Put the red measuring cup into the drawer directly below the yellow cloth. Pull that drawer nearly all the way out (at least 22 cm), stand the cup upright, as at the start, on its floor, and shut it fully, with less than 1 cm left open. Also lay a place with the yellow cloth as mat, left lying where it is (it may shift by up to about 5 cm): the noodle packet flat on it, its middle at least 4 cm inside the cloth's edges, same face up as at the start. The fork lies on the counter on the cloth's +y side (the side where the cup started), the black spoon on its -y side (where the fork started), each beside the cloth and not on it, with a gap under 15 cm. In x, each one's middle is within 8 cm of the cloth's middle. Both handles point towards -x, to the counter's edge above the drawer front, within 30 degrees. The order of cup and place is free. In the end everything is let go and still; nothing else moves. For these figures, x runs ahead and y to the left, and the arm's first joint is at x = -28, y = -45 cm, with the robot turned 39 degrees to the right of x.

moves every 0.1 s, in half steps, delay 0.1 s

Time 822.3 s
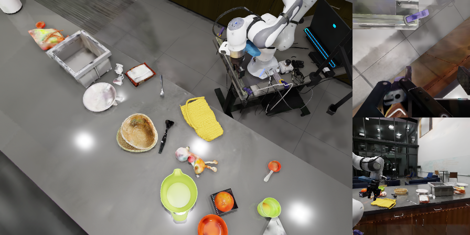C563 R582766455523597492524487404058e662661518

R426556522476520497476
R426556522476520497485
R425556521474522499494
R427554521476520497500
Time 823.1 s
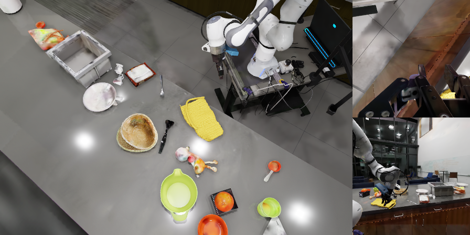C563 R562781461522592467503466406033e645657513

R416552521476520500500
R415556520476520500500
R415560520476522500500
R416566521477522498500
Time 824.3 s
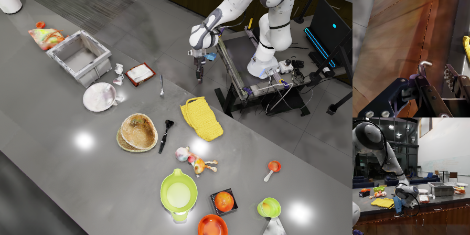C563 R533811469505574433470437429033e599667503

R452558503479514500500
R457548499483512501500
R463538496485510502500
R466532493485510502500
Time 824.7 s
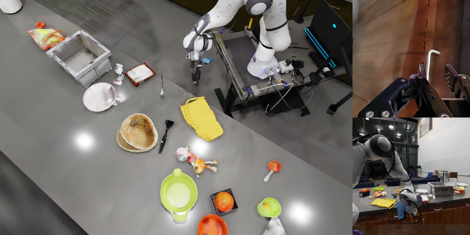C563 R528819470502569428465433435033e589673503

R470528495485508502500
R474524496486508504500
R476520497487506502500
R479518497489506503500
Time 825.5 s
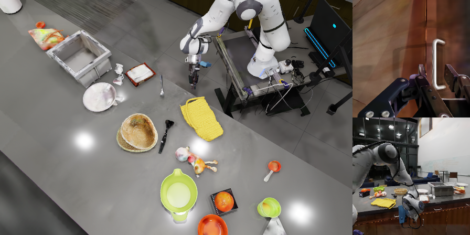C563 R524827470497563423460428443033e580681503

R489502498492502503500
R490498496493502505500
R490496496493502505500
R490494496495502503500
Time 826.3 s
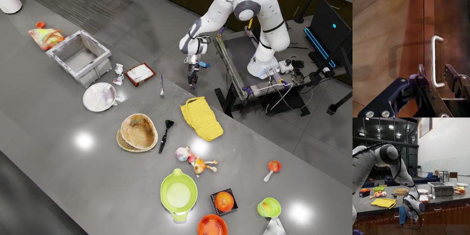C563 R522827470495561421461426446033e579682504

hold
hold
hold
hold
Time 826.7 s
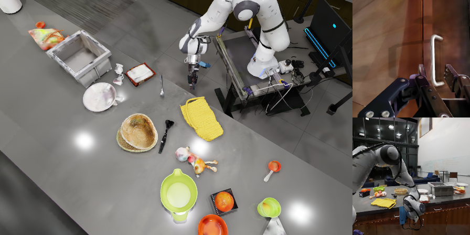C563 R522827470495560420461426446033e578683505

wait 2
R496510480
R491522459
R488534441
R488544435
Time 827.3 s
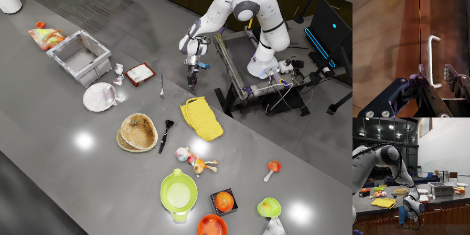C563 R521828467494559419460425448033e578683504

R490552442506498500500
R492554449508498500500
R492548461508500500500
R493542469507500501500
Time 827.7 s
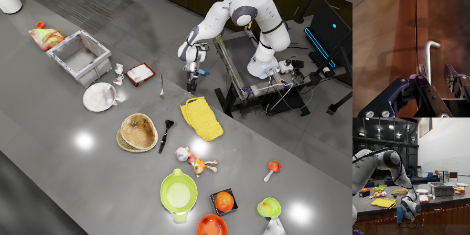C563 R520834456495558419460424448033e574688500

R493530483507500501500
R496522496507500501500
R496516504507500501467
R497512506507500501467
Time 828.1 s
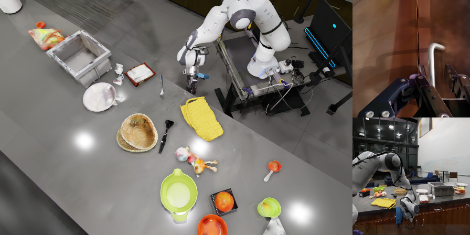C563 R520836453495558419460424448032e573690498

R497510506507500501470
R497510506507500501479
R499506501506500503488
R497502500504500501491
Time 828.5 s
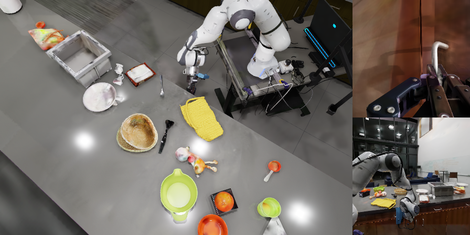C563 R520837454495559420460425447009e573691498

R506502514508500500491
R516502527511500497491
R534502552515500495491
R551504575518500492491
R566504594521500489491
R578504611522500488491
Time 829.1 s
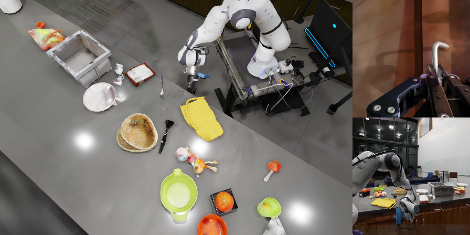C563 R521837456496561421460427446009e573689499

R583504617523500486491
R583504617522500485491
R583504617522500485491
R581504616521500486491
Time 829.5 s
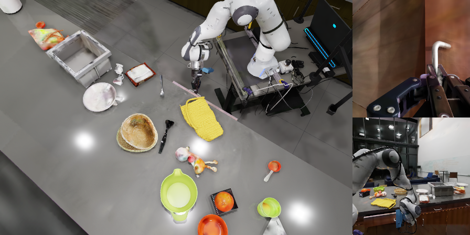C563 R530837468498566425457432441009e576686501

R578504613521500486491
R580504612521502486491
R580504612522502485491
R577504609522502485491
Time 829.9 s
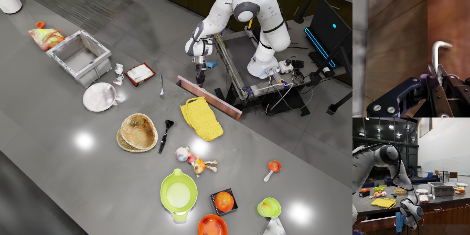C563 R539837480501570429455437437009e579682504

R575504605521502486491
R567504596518502486491
R558504585518502486491
R544502564515502489491
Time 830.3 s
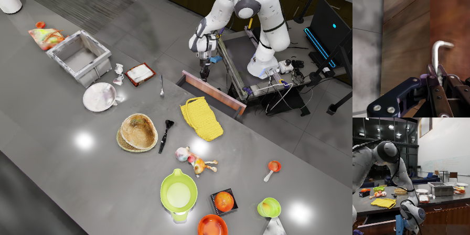C563 R547838492504574433453442433009e581680506

R538502556514502491491
R535502551512502489491
R534502549512502489491
R534502549512502489491
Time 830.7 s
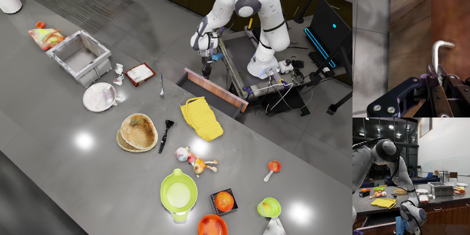C563 R550838496505576435452445432009e582679508

R532502548511502491491
R531502547511502491491
R531502547511502491491
R531502547511502491491
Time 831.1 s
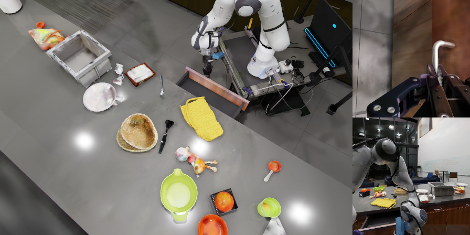C563 R552838499506577436451446431009e582679508

R528502541511502491491
R525502536510502492491
R520504532510502492523
R518504527510502492523
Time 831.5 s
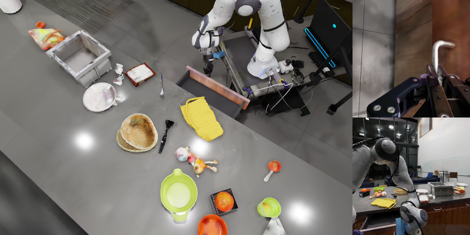C563 R554838501507577437451447431009e582678509

R518502527510502492522
R519498517504502493514
R516494509501502493505
R513494504
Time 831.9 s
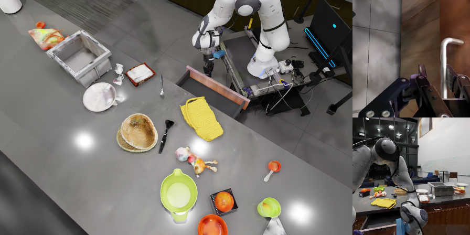C563 R555839504508580440449451429032e582678509

R510494501
R507494498
R504494496
R503494494
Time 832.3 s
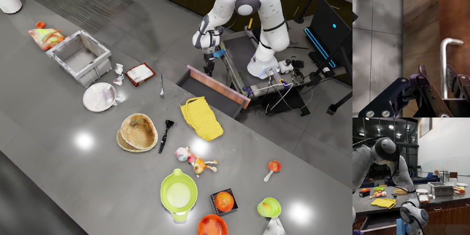C563 R556839505509580440448453429032e583678509

R500494494
R500494494
R497496495
R496496496
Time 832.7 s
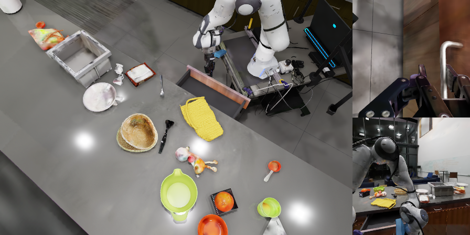C563 R557838505509580440448453429032e583678510

R494498497
R494498497
R494500497
R496500499
R497500497
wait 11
R496466526
R491432551
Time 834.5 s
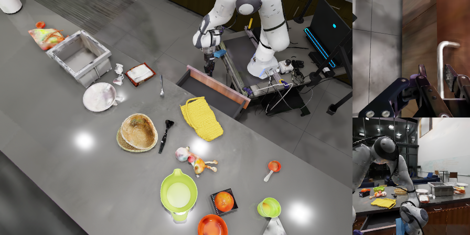C563 R556838505509579440448452429032e584677510

R490386550500494503500
R489352536502492507500
R497340489505486510540
R511340446506482511540
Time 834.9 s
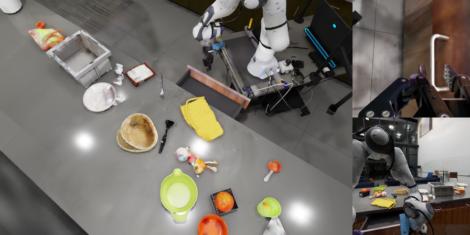C563 R553825512511580441451453427033e594670512

R524368414506480511540
R533398403506480511540
R538418397508478512536
R538430395511476512528
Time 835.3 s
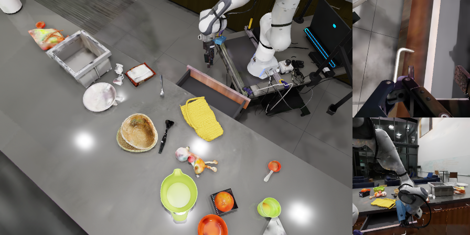C563 R554804498514581444462452421069e618659514

R537430390512476514519
R534428388512474516510
R530436401512478516500
R527444414512480516500
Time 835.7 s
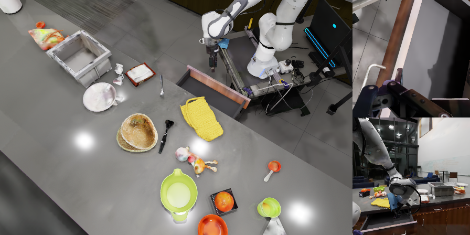C563 R559793480518584449475453415088e633657515

R523452427511482515500
R522458431511482515500
R522462431509484514500
R522464431509484514500
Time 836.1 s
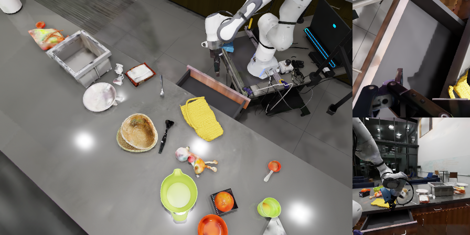C563 R562785466519586453486455412088e643657516

R523468429511482512500
R523470427511482512500
R523474424509482514500
R521474422509482514500
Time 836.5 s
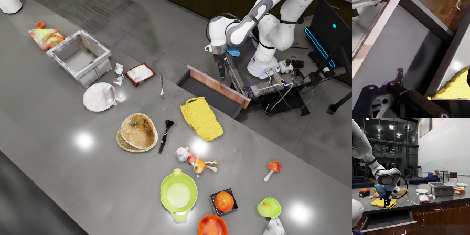C563 R567780454520589458496458409088e648657517

R520476421509482514500
R520478418509480514500
R521482417509480514500
R521486417508480512500
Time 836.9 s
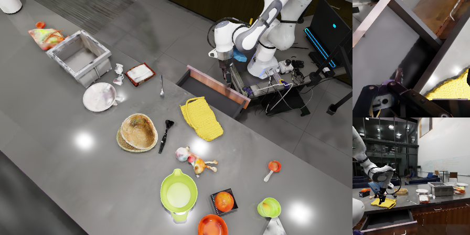C563 R572776442519591463507461408088e650658516

R522492415508480512500
R522496415508482512500
R525502412509482511500
R526508411509480511500
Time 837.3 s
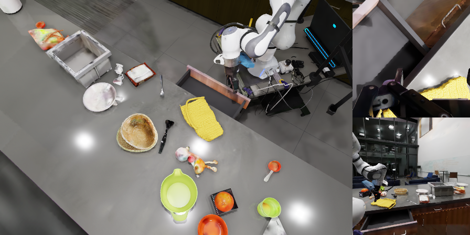C563 R577774431518592466516463408088e650658515

R525512409509480511500
R526516408508480510500
R528518406509480508500
R530520406509480508500
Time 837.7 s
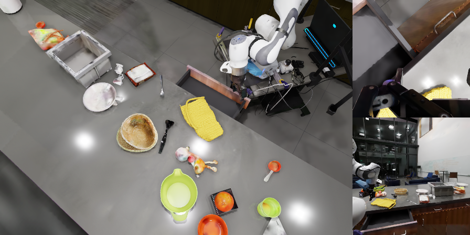C563 R585773417517594472527468409088e648657511

R530522404508480510500
R532522402506480508500
R532522402506480508500
R532522402506480508500
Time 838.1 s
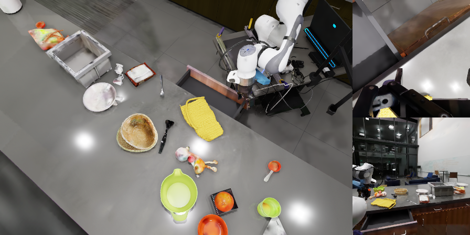C563 R592775405516596477537473411088e643657505

R533524401506482508500
R534524399505482507500
R537524399506480505500
R537524396506480505500
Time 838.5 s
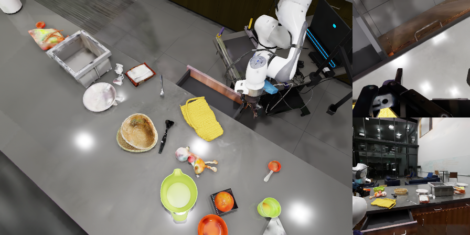C563 R597776394513597481545477414088e639657499

R537524396506480505500
R540524393504480504500
R541524394504480504500
R541526394504480504500
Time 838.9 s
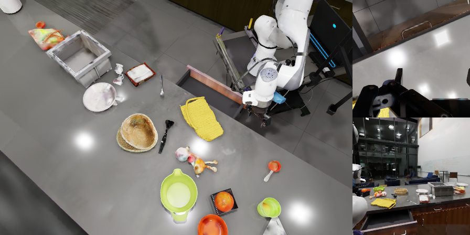C563 R605777380511598486555482418088e632659490

R543526396504480504500
R545526396506480503500
R546524398509480502500
R547524400509480502500
